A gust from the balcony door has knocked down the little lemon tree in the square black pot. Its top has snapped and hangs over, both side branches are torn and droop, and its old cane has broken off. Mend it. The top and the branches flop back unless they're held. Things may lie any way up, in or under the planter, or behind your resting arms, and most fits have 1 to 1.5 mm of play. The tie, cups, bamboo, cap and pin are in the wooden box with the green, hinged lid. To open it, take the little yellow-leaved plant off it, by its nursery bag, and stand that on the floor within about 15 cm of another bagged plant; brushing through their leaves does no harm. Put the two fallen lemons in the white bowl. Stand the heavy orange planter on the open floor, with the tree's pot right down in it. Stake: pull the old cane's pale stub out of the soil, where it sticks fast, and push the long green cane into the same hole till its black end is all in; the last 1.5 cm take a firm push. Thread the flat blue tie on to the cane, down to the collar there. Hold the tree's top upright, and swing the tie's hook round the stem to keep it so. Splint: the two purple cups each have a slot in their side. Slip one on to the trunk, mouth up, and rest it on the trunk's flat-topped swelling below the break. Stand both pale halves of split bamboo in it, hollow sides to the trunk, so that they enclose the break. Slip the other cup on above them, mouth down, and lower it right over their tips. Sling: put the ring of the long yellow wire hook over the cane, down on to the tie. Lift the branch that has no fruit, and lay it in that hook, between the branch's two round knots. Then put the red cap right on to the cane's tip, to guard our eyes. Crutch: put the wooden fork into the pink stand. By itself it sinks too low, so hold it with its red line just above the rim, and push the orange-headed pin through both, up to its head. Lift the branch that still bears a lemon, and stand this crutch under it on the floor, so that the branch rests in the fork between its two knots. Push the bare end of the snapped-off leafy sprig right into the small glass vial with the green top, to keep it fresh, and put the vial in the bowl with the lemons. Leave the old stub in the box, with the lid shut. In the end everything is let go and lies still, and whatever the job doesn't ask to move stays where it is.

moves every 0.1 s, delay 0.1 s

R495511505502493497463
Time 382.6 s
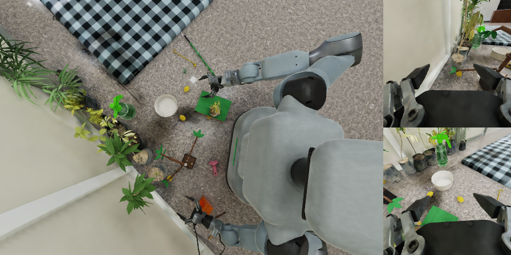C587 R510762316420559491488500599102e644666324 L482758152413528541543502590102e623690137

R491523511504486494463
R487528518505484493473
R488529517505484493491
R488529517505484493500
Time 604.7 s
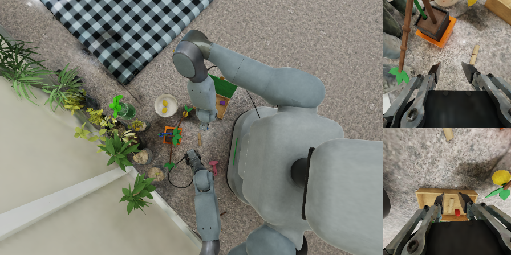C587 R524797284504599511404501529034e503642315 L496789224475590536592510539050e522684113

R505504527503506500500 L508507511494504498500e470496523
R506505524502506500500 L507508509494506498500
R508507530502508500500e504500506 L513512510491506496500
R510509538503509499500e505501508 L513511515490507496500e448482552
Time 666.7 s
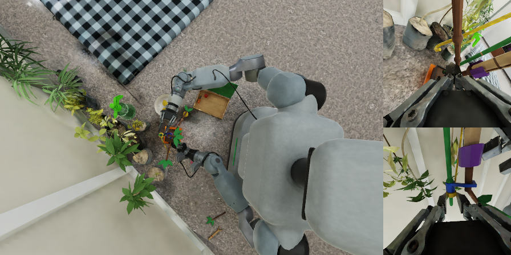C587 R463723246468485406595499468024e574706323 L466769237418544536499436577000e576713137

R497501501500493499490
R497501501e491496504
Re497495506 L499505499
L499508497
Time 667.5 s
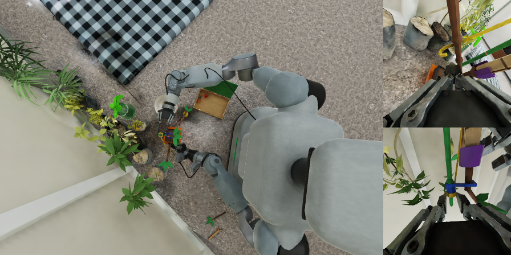C587 R462723246476485404597498476024e566704323 L465772236417543536500436577000e576713137

L500508497
L500508498
L500510498
L501507499
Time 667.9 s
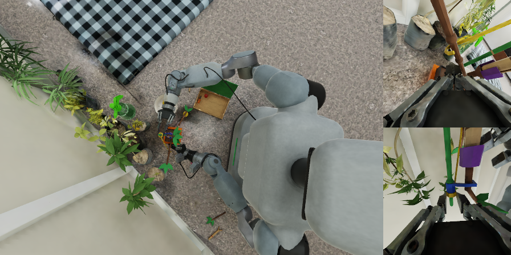C587 R462723246476485404597498476024e565703325 L464774235417543536500436577000e576713137

Re497497503 L501504500
Re497497503 L501502501
L501502501
L501502501
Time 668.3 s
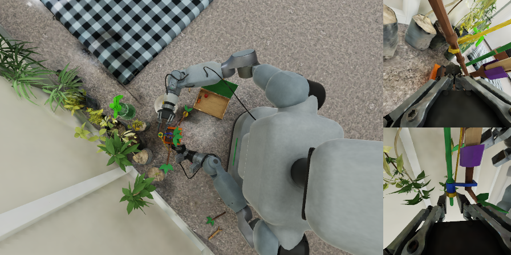C587 R462723246476485404597498476024e565702326 L464775234417543536500436577000e576713137

L502502501
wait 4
R500500500500500500514
R500500500500500500511
R500500500500500500509
hold
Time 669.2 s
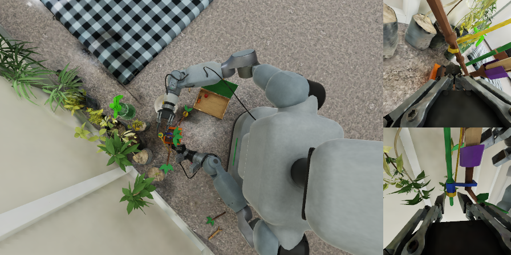C587 R462723246476485404597498476033e565702326 L464775234417544536499436577000e576713137

hold
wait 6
R503502511 L512493495
R507504523 L524487489
R505504523 L523488489
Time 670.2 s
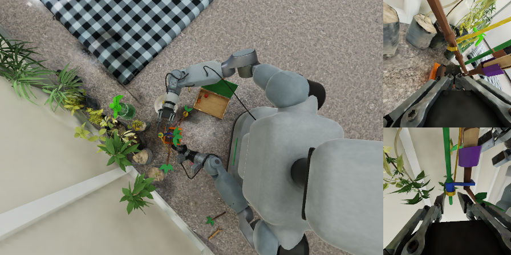C587 R463723249476485404597499476034e566702327 L467774233417544536499436577000e577713136

R505505516500503498500 L511494495
R507505512500505496500e515492513 L502497499
R512510513501509493514e530489518 L499499499
R516513511501511491514
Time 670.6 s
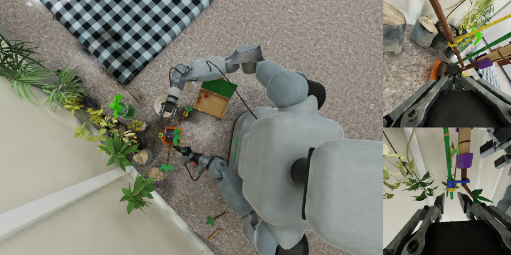C587 R465725257469487406595495469036e571699331 L472772232418544536499436577000e581710132

R521514510500512489509
R520513512501514489500
R521513512501514489500
R522513510500514489500
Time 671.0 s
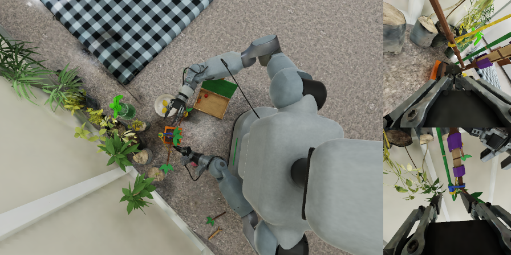C587 R470732263449495414585482451046e588693338 L472772231418544536499436577000e581710132

R521513510501515489500
R521513510501514489500
R521512510500514489500
R520514511500514489500
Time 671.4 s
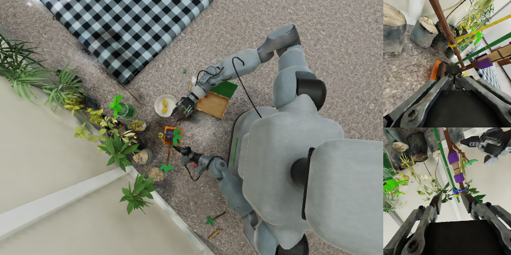C587 R477738269431506428568471432046e603684342 L472772231418544536499436577000e581710132

R521514511500514489500
R520514511501514488500
R520514510501514488500e524484499
R519514510500515489500e523487496
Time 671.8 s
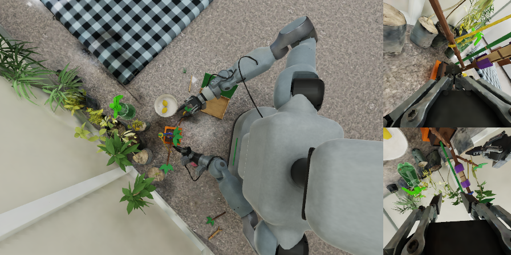C587 R484745275419520445545463419046e612675344 L472772231418544536499436577000e581710132

R519515511500515490500
R519515511500514489500
R518516512501515489500
R519517512501515489500
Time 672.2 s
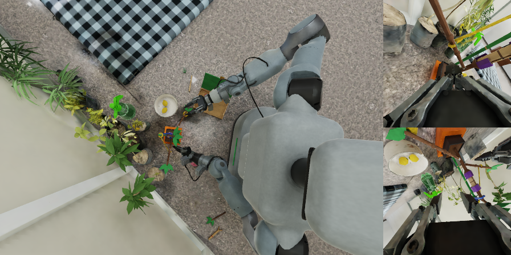C587 R491752282413534465519459411046e620671343 L472772231418544536499436577000e581710132

R519518510500514489500
R518518511500515489500
R517519511500515489500
R518520511500515489500
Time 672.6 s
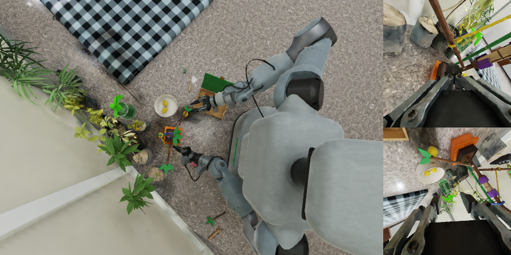C587 R498761288414549486492459409046e625671339 L472772231418544536499436577000e581710132

R518521511501515489500
R518522510500515489500
R517522510500515490500
R516523512501515490500
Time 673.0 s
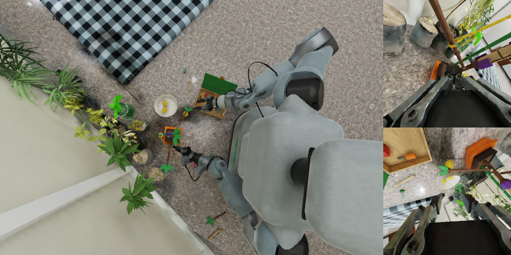C587 R506770294422562506465464413046e630676333 L472772231418544536499436577000e581710132

R517524511500515489500
R517524512500515489500
R516524512501515489500
R516525512501515489500
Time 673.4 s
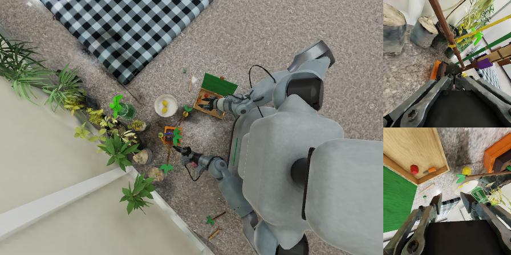C587 R514780300437574523441473423046e632684324 L472772231418544536499436577000e581710132

R516525512501515490500
R516525513501515490500
R515524512501514490500
R511519511501512492500
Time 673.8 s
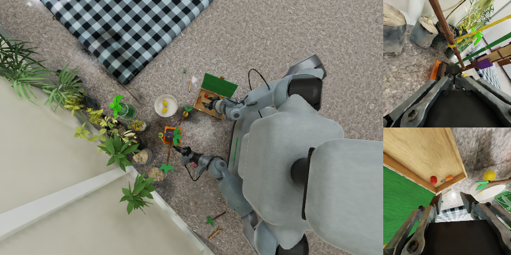C587 R521791306456582536423485438046e630693314 L472772231418544536499436577000e581710132

R508515510500509494500
R504508506500505497500
R503506505501504497500
R505508505501505496500
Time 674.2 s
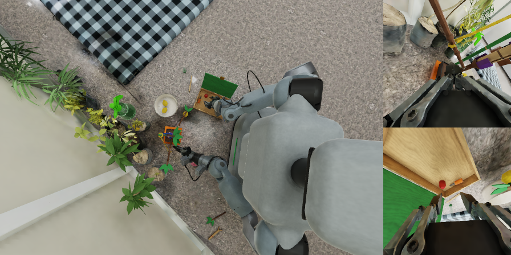C587 R525796309467585541415492447046e628698309 L472772231418544536499436577000e581710132

R504508505500505497500
R504506504500504497500
R503505504500504497500
R502506503500504498500
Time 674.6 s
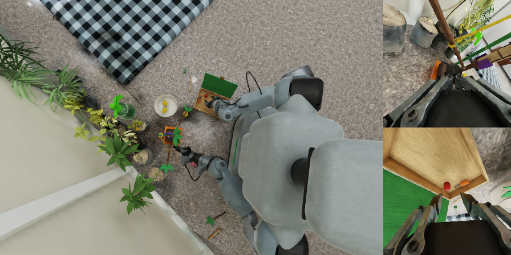C587 R527799311473586544412497453046e626701307 L472772231418544536499436577000e581710132

R503506504500503498500
R504505504500503498500
R501502503
hold
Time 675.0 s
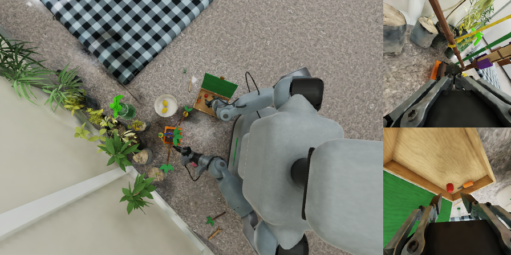C587 R528801312478586545410499456046e624702305 L472772231418544536499436577000e581710132

hold
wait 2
R498510505
R496517509
R496518511
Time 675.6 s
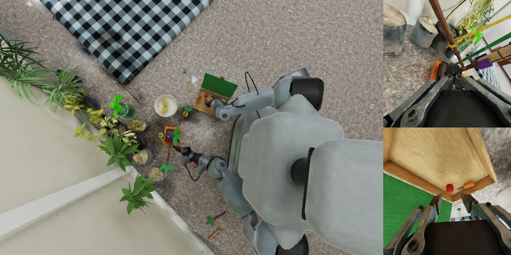C587 R527803313478587545410499457046e623703305 L472772231418544536499436577000e581710132

R496515509
R497512507
R498509505
R498507504
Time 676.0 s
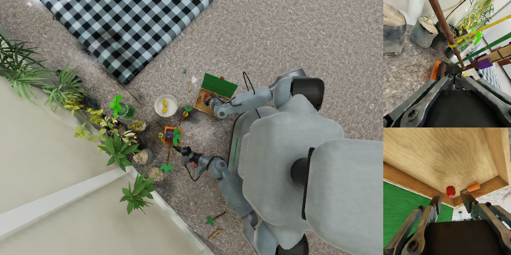C587 R526809316478587545410500457046e621704305 L472772231418544536499436577000e581710132

R498506504
R497506504501499500500
R498506503
R498506502
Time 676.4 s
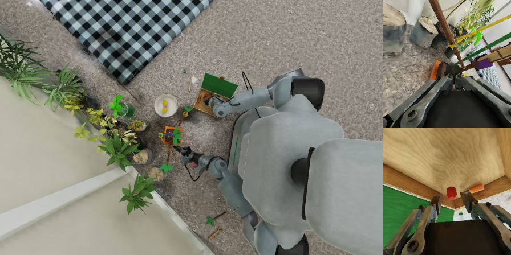C587 R526812318478586545410500456046e620705305 L472772231418544536499436577000e581710132

R499504501500500500494
R499502500500500500494
R499501499500500501488
R499500498500500501488
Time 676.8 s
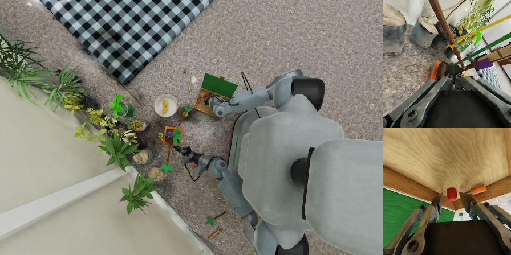C587 R525813319478586546410500456041e619706305 L472772231418544536499436577000e581710132

R500500498500500500488
R501500499500500500488
R500500499500499500488
R500500499500499500488
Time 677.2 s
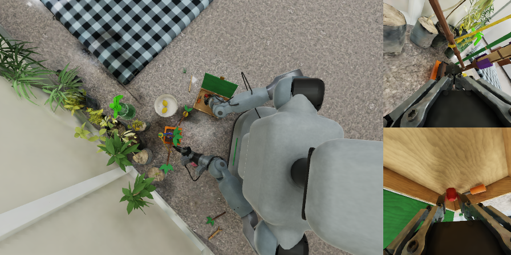C587 R525813319478586546410500457026e619706305 L472772231418544536499436577000e581710132

R500500499500499500488
R500500499500500500494
R500500499500500500494
R500500499500500500494
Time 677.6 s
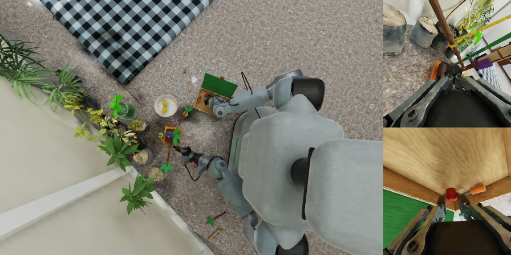C587 R525813319478586546410500457025e619706305 L472772231418544536499436577000e581710131

R500500499500500500504
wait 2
R500488499 L504496486500501501500
R499477499499499500500 L508492472499502503500
R498471500 L510492464498502504500
R495473499500496501500 L511491467498503504500
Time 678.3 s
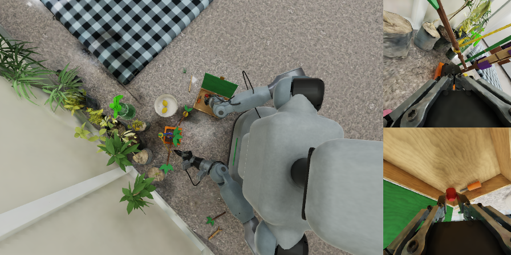C587 R525807318478587545410500456025e620704307 L473770224417542537503437578000e582706125

R493477495500493501500 L511491466498503503500
R493478494500492500500 L510491466499502503500
R496487496500495500500 L506494480
R494488494500492500500 L507494480499502502500
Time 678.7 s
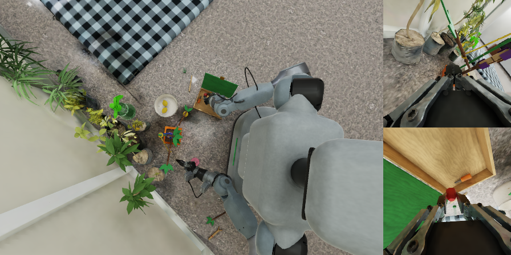C587 R523799316474586543414500449025e622701311 L477766211416538539509439579000e584696113

R492485491500488500500 L509489474498503504500
R488481489500487501500 L511490465497503505500
R493489493500492500500 L508494481499502502500
R490485490500489500500 L510486479497504505500
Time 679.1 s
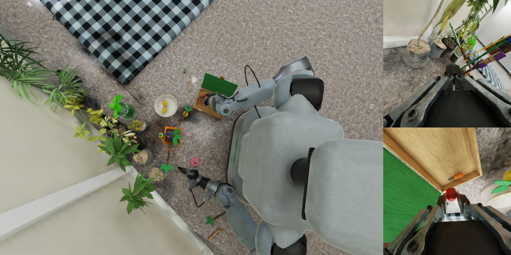C587 R519793313468586539422500437025e622698316 L480762201416535542516442580000e584687104

R485477486500483500500 L513472471495507511500
R481471483500480501500 L515470470493509513500e504460476
R481472482500480501500 L515468480494510513500e507466482
R481472482499481500500 L512467486494510513500
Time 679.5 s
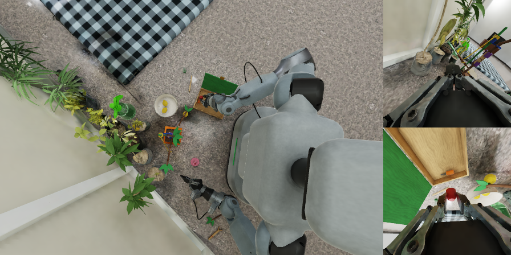C587 R514784308460586531440501420025e620693324 L485751191416525549533452581000e583674096

R481471482499481500500 L510467490493510513500
R480470483500480501500 L509466497493510513500e503476491
R482471483500480501500 L509467501494509513500e509481495
R482471483500480501500 L506467507494509513500
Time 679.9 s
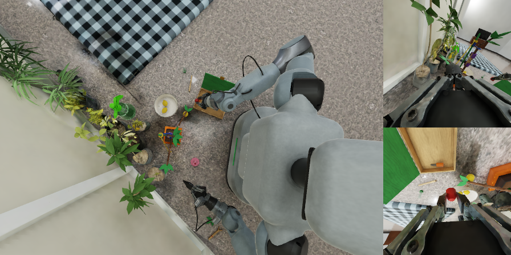C587 R507773300454587518465500406025e616687334 L489737189421514559553468578000e583663090

R481471483500480501500 L505467514494510513500
R481471483500481501500 L500468528495508513500e513505505
R481471483500481501500e470473530 L497471540495507511500e520520512
R484475485500483501500e468471529 L494476539498505508500
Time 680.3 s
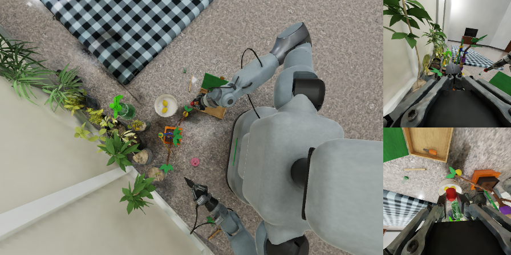C587 R500762293450587504493500400025e608680343 L491725198428506569568487572000e585662090

R486478490501485501500 L492481535499503506500
R488481488500486500500 L494487535499503504500
R492488494500493500500 L496490521501502503500
R492487494500493500500e481481513 L496490521500502503500e505519512
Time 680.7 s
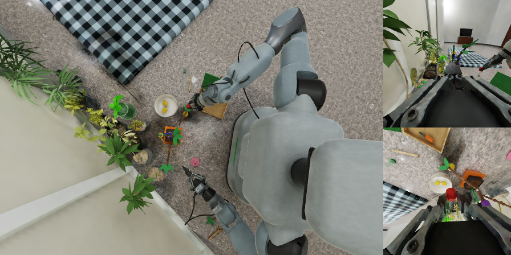C587 R495755288450587494513500401025e599671351 L489718212431503573572495569000e588672095

R491484490500489500500e477476516 L496492529498502503500e504525515
R486479491500487501500 L495486535500502504500
R492488494500492500500 L497491522501502503500
R488484494501490501500 L499496507
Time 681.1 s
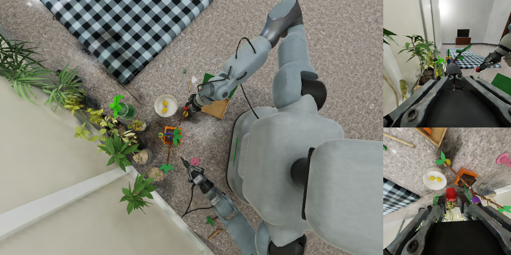C587 R492749284452587486527499404025e592665355 L487715222434501575575500566000e589679100

R486477487500483500500e476478511
R480471486500481501500e463460516
R480472490502481501500
R481472488501481501500
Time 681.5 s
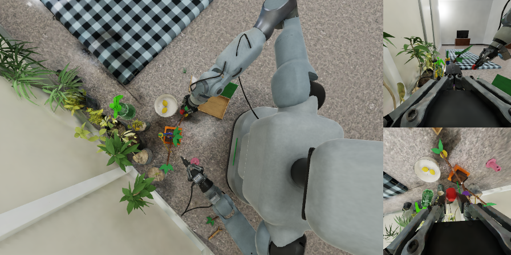C587 R487740277457587474549498413025e582656359 L487715223434500575575500566000e589681101

R479471489501480501500
R479471490502481501500
R479471490502481501500
R479471489501481502500
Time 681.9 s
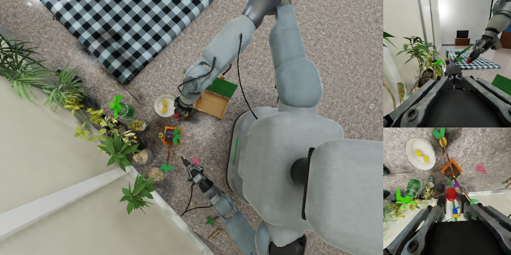C587 R481729270467587463572498431025e567641361 L487715223434500575575500566000e589681101

R479472489501482501500
R480472487500482501500
R479471487500482501500
R479472487500482501500e467472488
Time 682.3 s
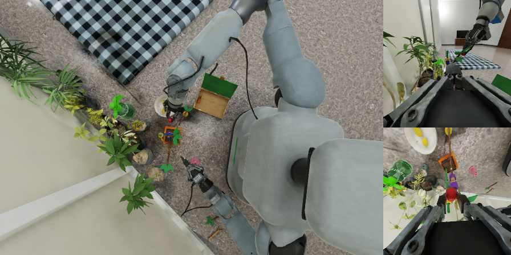C587 R474718264478587455589499454025e555633358 L487715223434500575575500566000e589681101

R479472486500481501500e465468485
R479473490502482501500
R479472489501482500500
R482477489500485500500
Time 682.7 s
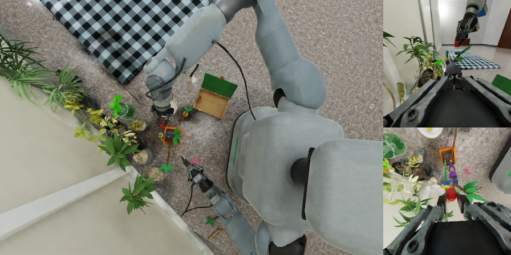C587 R468707257492587451598499482025e542624353 L487715223434500575575500566000e589681101

R483483491500488501500
R489494490500491501500
R492502489500494500500e484492488
R497509491500497500500e488496491
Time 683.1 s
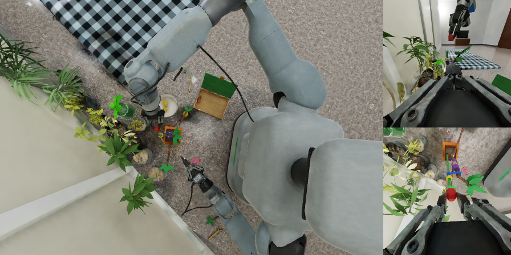C587 R463702252499587450600500499025e532619347 L487715223434500575575500566000e589681101

R498511494
R500510494
R502510494
R502508495
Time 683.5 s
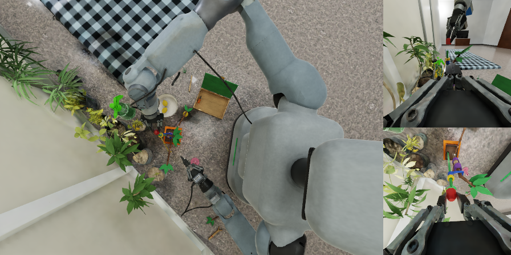C587 R462706250499587450600501500025e529619344 L487715223434500575575500566000e589681101

R502507495
R501506495
R501507495
R501506496
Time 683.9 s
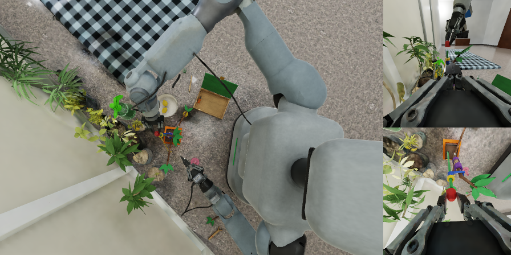C587 R462708248500587450600501500025e528620344 L487715223434500575575500566000e589681101

R501503498
hold
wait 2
R501505499
R502508499
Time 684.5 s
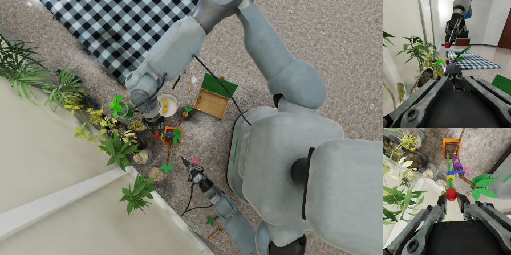C587 R462710247500587450600500500025e527621343 L487715223434500575575500566000e589681101

R503507499500500501500
R502506500
R502507501
R501507501
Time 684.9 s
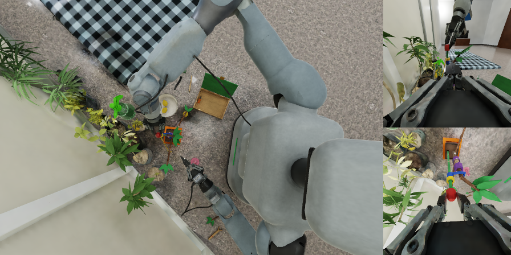C587 R463712247499587450600501500025e527622343 L487715223434500575575500566000e589681101

R501507501
R500507501
R500506501
R500503501
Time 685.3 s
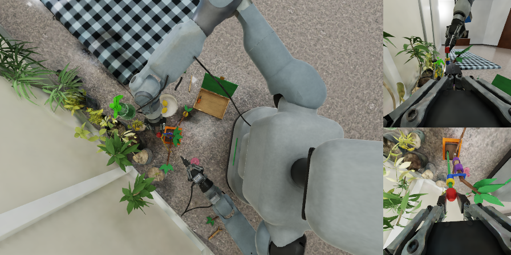C587 R463715247499586450600501500025e527623343 L487715223434500575575500566000e589681101

hold
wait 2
R500503500
R501504499
R501506499
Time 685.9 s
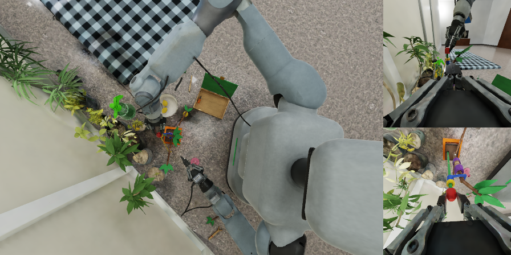C587 R463716247499587450600501500025e527623343 L487715223434500575575500566000e589681101

R500506500
R500504500
R500502501
R501502501
